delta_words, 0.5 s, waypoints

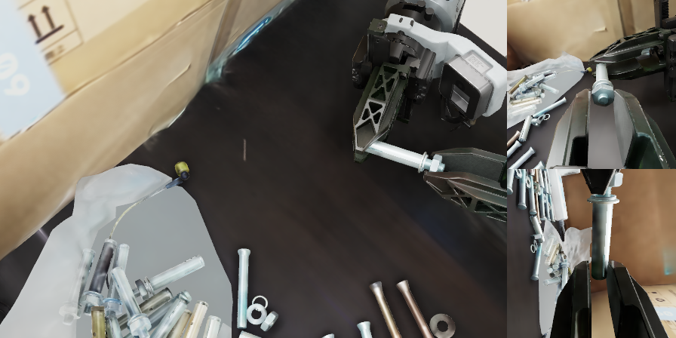R 85 462 259, -40 1 -91, -14 -99 5, 10. L 142 453 233, -90 15 41, 44 27 86, 16. Camera 562, 0 89 46, 100 0 0

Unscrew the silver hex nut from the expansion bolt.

R up 1 tipaway 0 close 10 L right 2 up 2 away 1 tipaway 46 ccw 6 tipright 22 open 15
